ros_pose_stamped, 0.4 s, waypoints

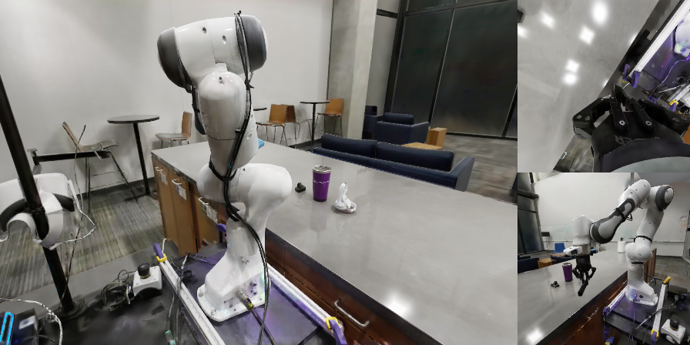R 321 -177 225, -1 1 -100, -49 87 1, 18. Camera -525 341 618, 75 -56 -34, -60 -80 -2
pose: {position: {x: 0.3214, y: -0.1767, z: 0.2249}, orientation: {x: 0.255, y: -0.967, z: -0.006, w: 0.005}}
gripper: {position: 0.0183}

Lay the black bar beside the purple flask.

pose: {position: {x: 0.3363, y: -0.3505, z: 0.2364}, orientation: {x: 0.385, y: -0.923, z: 0.000, w: -0.001}}
gripper: {position: 0.0002}
